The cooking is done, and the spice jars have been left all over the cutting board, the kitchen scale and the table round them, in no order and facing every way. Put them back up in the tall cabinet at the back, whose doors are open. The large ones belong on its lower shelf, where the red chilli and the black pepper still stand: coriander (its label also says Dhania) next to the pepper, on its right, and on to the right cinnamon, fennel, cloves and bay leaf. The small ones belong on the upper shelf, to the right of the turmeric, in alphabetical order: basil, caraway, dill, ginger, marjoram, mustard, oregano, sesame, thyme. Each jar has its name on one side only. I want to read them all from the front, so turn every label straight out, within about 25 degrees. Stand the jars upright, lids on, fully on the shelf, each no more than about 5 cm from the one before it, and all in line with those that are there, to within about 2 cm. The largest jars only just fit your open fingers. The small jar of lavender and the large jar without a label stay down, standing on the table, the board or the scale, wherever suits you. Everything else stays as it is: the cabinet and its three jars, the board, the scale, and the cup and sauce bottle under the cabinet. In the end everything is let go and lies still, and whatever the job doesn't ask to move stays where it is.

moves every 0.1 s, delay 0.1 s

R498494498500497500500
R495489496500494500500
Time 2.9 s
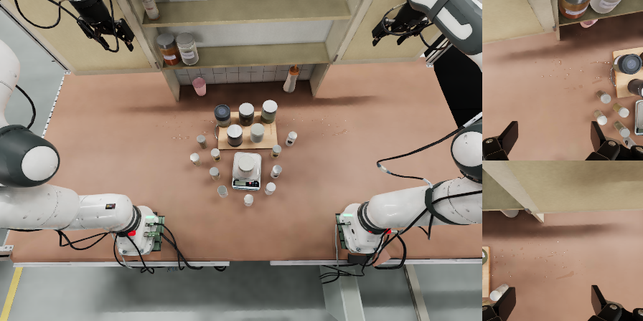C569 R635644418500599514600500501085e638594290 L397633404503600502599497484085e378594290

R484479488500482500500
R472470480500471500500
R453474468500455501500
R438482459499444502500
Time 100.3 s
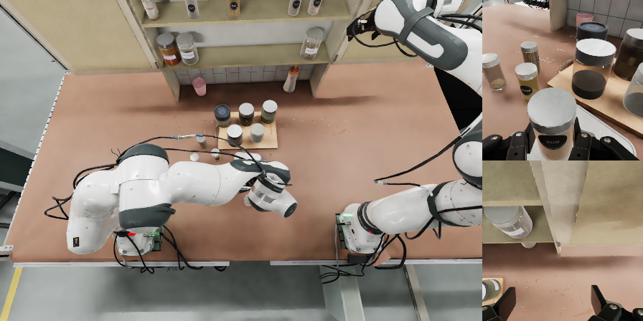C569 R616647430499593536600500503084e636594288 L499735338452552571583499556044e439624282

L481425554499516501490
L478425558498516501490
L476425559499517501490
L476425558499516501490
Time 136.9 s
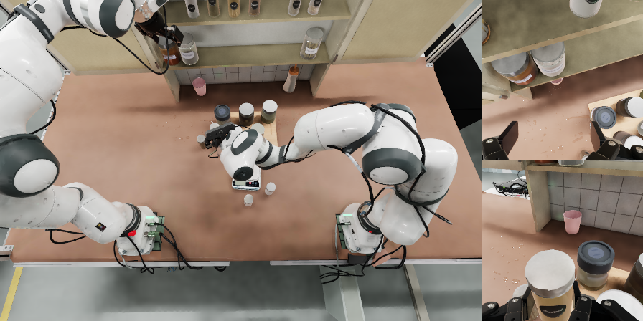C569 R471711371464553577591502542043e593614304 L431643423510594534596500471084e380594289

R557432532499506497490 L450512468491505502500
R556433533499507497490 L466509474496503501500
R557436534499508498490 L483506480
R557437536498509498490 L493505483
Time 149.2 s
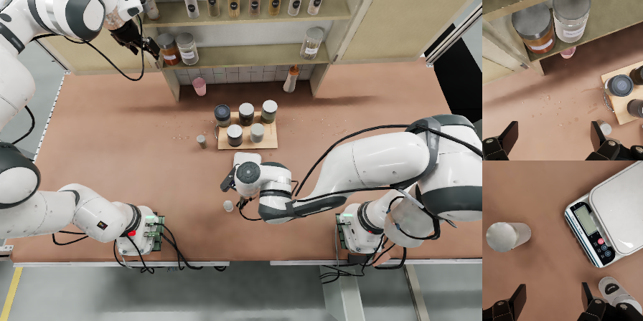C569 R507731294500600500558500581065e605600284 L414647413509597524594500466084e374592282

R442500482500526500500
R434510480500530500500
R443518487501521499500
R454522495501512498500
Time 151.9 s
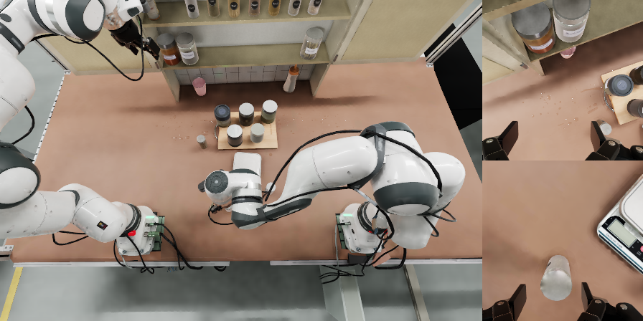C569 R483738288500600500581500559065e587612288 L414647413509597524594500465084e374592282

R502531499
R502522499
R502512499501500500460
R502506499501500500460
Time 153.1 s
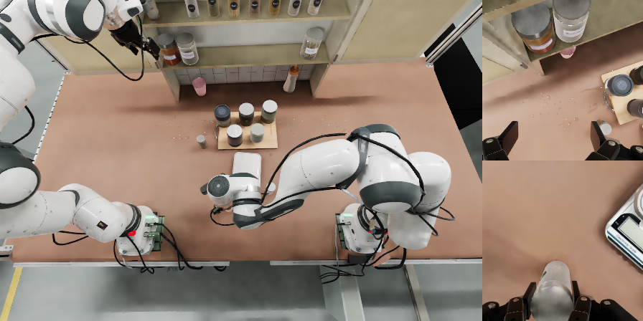C569 R483747288499600500581501559043e584616289 L414647413509597524594500465084e374592282

R516432510500494499490
R522426520499487498490
R530434538497478498490
R537446553496471498490
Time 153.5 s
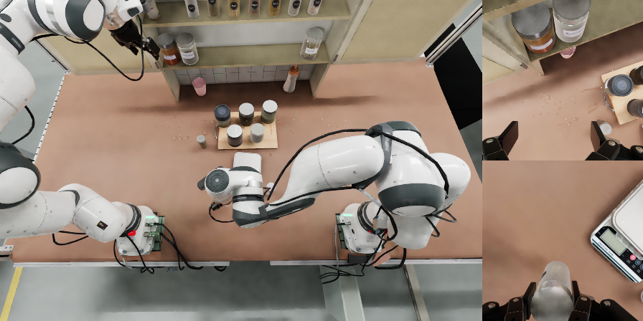C569 R484730293499600504576498565043e591610287 L414647413509597524594500465084e374592282

R543466564496466498490
R546480568496463498490
R546497566495462498490
R545507562495461498490
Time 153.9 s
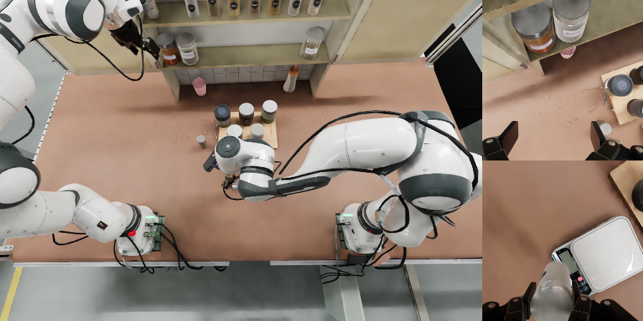C569 R494720316500600504551496586043e600604290 L414647413509597524594500465084e374592282

R537520549495466499490
R528528537495471500490
R517528518496481501490
R507526506496489501490
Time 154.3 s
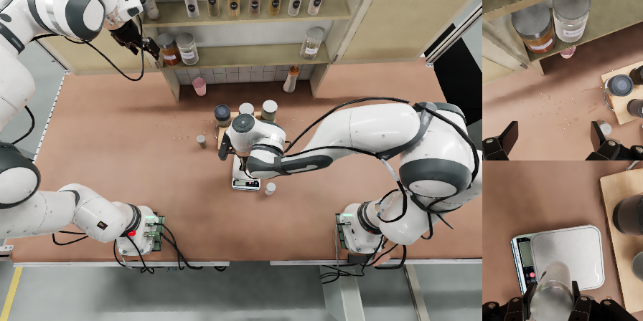C569 R506725335501600503520497598043e604604295 L414647413509597524594500465084e374592282

R501516499497494501490
R499508497498496501490
R499501498498496501490
R499498499499497501490
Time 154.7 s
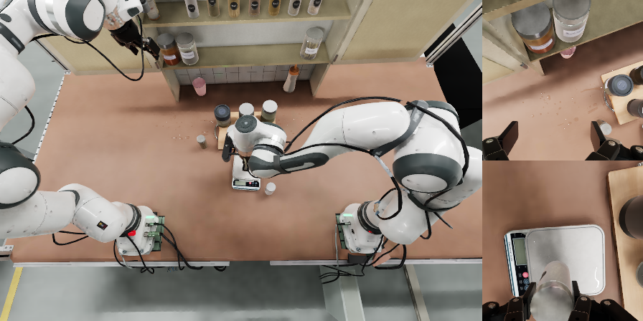C569 R507731335501600501515499599043e603605298 L414647413509597524594500465084e374592282

R500498499499497501490
R500498499499497501490
R500498499
R501498499
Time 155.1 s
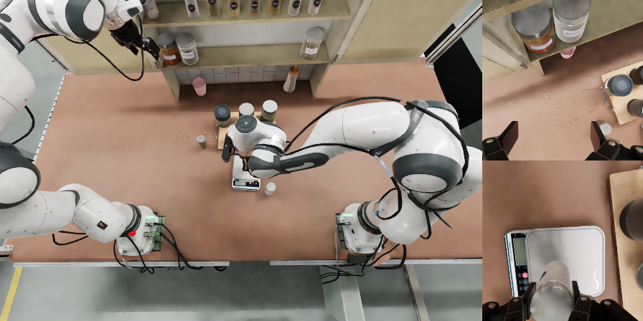C569 R507731335500600501513499599043e603605298 L414647413509597524594500465084e374592282

R501498498
R501498498
R500498497
R501499497
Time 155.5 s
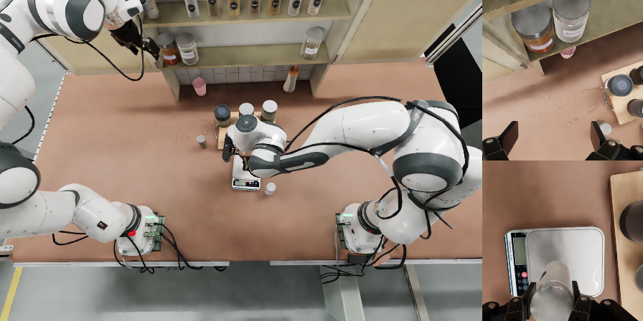C569 R507731336500600501512499599043e603605298 L414647413509597524594500465084e374592282

R501499497
R501499498
hold
hold
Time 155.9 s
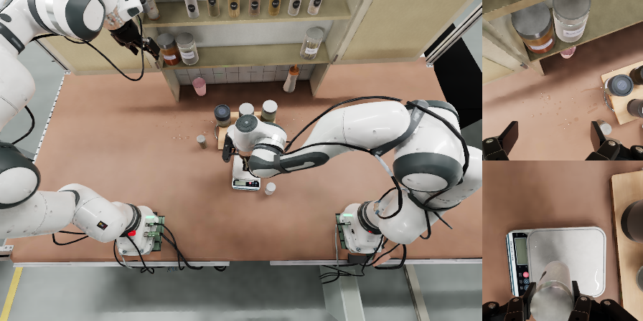C569 R507731335500600500512500599042e603605298 L414647413509597524594500465084e374592282

hold
hold
hold
hold
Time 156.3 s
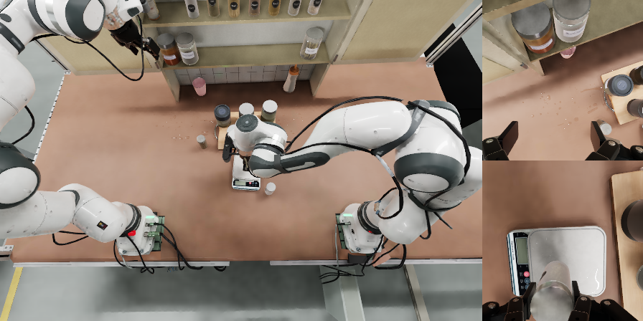C569 R507731335500600500512500599042e603605298 L414647413509597524594500465084e374592282

hold
R499508501
R498515502
R498520502
R497523503
R496522504
R496520505
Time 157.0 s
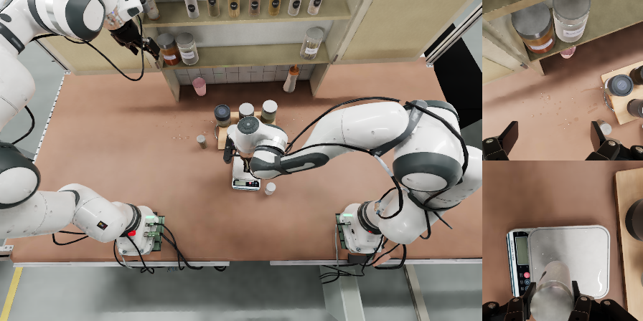C569 R507734334499600499512501599042e603605298 L414647413509597524594500465084e374592282

R496517506
R496514506
R497511506
R497509506
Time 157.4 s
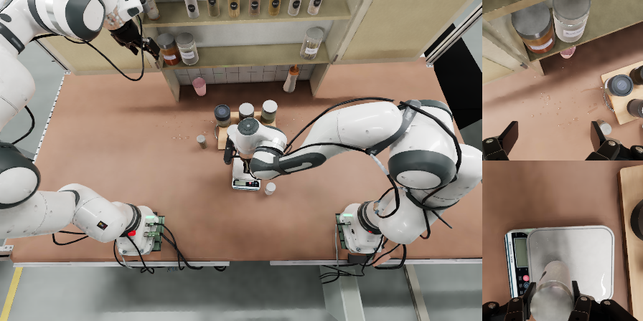C569 R507737334499600498513502599042e601606299 L414647413509597524594500465084e374592282

R497508506502500499522
R497509506502500499522
R497508506502500499522
R497507506502500499516
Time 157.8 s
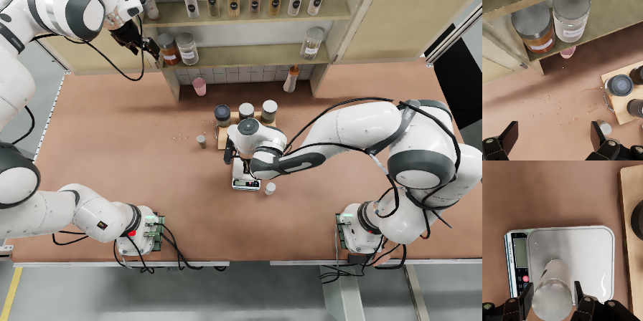C569 R507737334499600498513502599055e601607300 L414647413509597524594500465084e374592282

R498495504
R498483501
R497464499501505499500
R499449496501509499500
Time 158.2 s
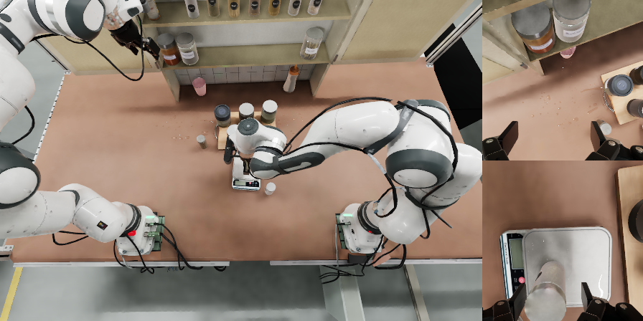C569 R507737336499600500512501599064e601607300 L414647413509597524594500465084e374592282

R498440487500530498500
R495438478499549499500
R491442468498563500500
R489448463498569501500
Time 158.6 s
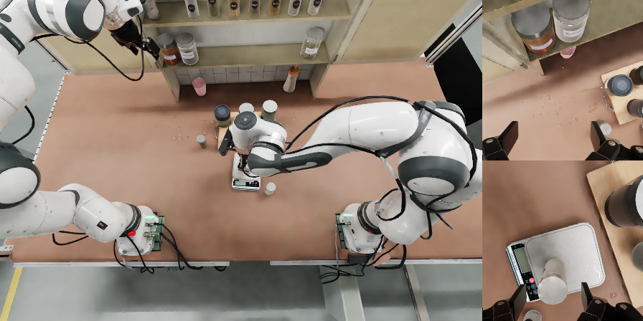C569 R505723335500600502543498590064e604603295 L414647413509597524594500465084e374592282

R490459465504565506500
R492468469510560510500
R496478475518551511500
R501486481523542510500
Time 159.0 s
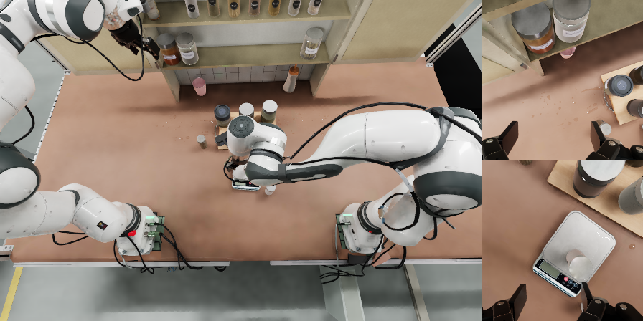C569 R499712326497599510589499546064e607600288 L414647413509597524594500465084e374592282

R506491486519529507500
R506495489521527506500
R506496494524528505500
R506501496530530502500
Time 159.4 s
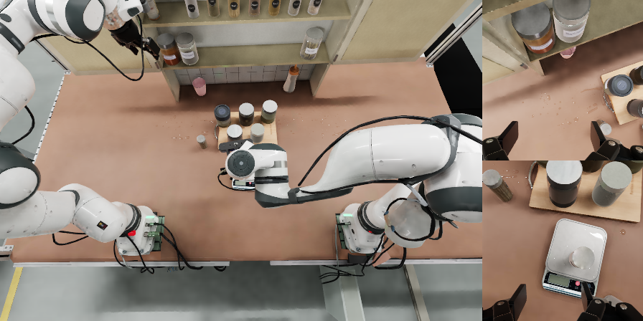C569 R498710321496594533599499513064e607599283 L414647413509597524594500465084e374592282

R504507493532531499500
R499516493533531496500
R493524496533531494500
R490535502529527493500
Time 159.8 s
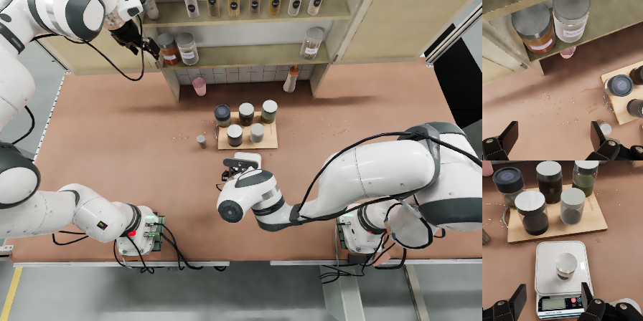C569 R501711319509580559599499486064e602601280 L414647413509597524594500465084e374592282

R489543505526524492500
R490539508518518494500
R492531508513514495500
R494514507507509497500
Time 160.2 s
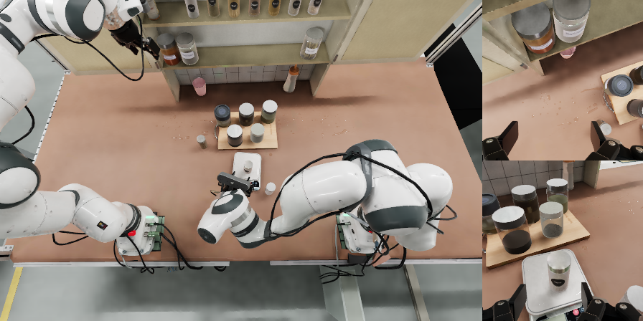C569 R501725319532559574592499460064e580617278 L414647413509597524594500465084e374592282

R496499505504505499500
R497491502503503500500
R500488500
R502490499
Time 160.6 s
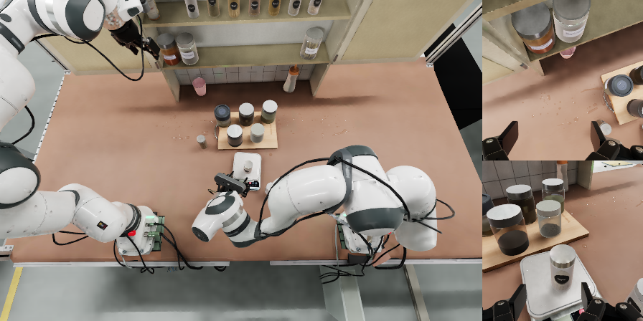C569 R499729320536557574590500456064e574624278 L414647413509597524594500465084e374592282

R503492499
R502493498
R501495499
R501497500
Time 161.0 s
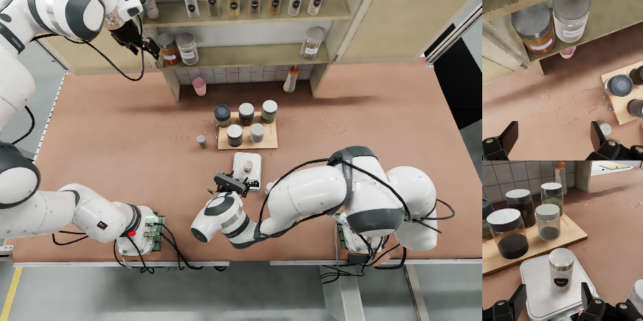C569 R499727320537555575589500455064e574624278 L414647413509597524594500465084e374592282

hold
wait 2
R502507503
R503515505
R510528512
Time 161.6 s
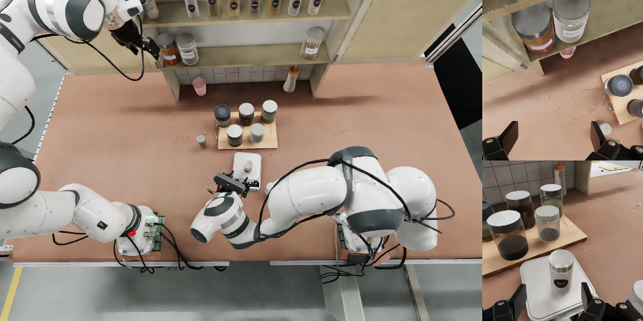C569 R499727320538555575589500455064e574624278 L414647413509597524594500465084e374592282

R516541517
R521547527
R524548534
R523540535
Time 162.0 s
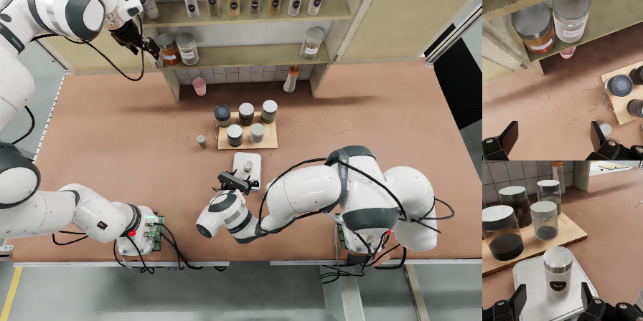C569 R503735326539554575589500454064e573626279 L414647413509597524594500465084e374592282

R520531532
R515521524
R511515516
R507511508498498501460
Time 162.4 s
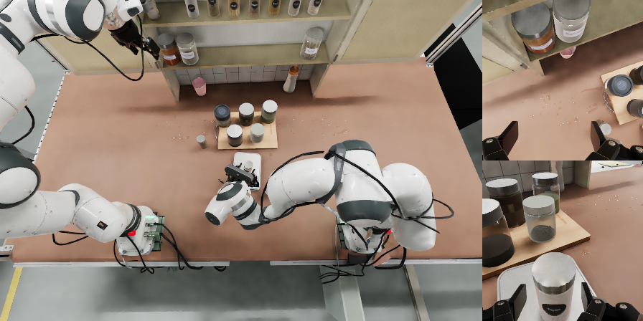C569 R509743336539553575589500454064e573627283 L414647413509597524594500465084e374592282

R504509502498498501460
R503507499498498501460
R503506499498499501471
R503506499498499501477
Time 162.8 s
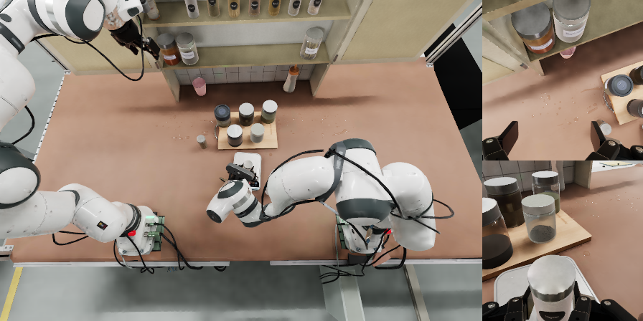C569 R509744337539554575589500454043e573627284 L414647413509597524594500465084e374592282

R503506499498499501477
R504496499498499501477
R505487498
R507472499
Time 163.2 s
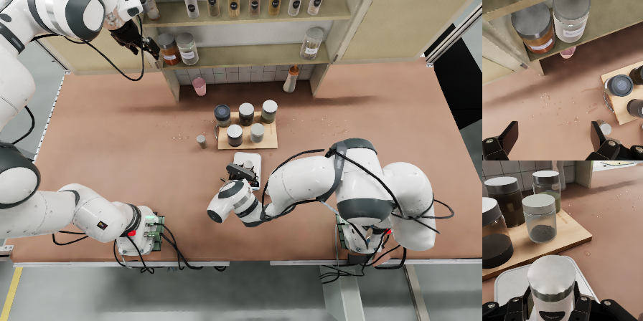C569 R510744337538554575589500455043e574626284 L414647413509597524594500465084e374592282

R509459500
R516447511
R524440522
R535435534
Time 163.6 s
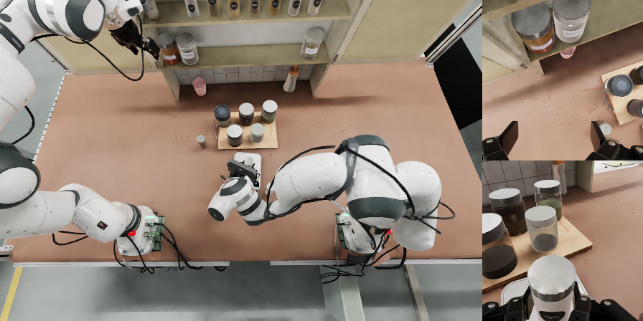C569 R511734339536555575589502455043e579620284 L414647413509597524594500465084e374592282

R543433543
R547434547
R548435548
R548437549
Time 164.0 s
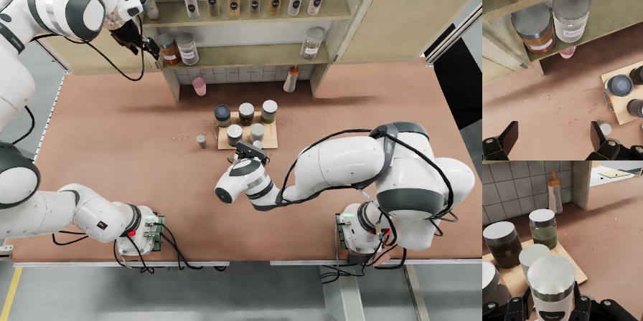C569 R521716352538555574588501453043e592608285 L414647413509597524594500465084e374592282

R547437548499497499490
R546438548499496499490
R546439549499495499490
R545439549499493498490
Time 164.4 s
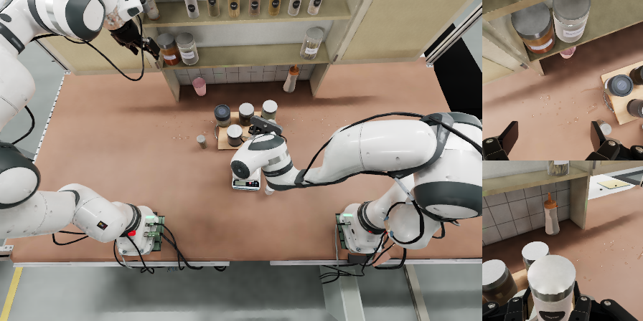C569 R535699368538555574589501454043e608599284 L414647413509597524594500465084e374592282

R545439550500492498490
R545439549500491499490
R545439549500491499490
R545438549500491499490
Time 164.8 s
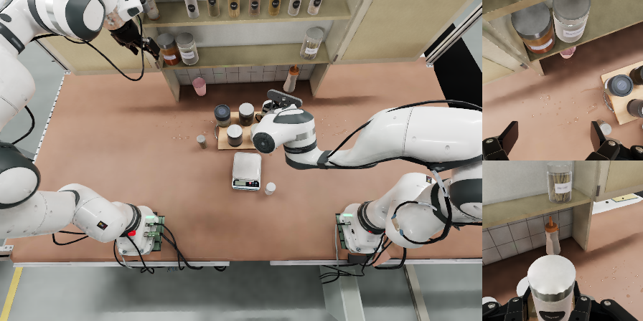C569 R548682384533555577592501460043e623594281 L414647413509597524594500465084e374592282

R545438550500490499490
R544438551500489499490
R544438552500489498490
R544438552500489498490
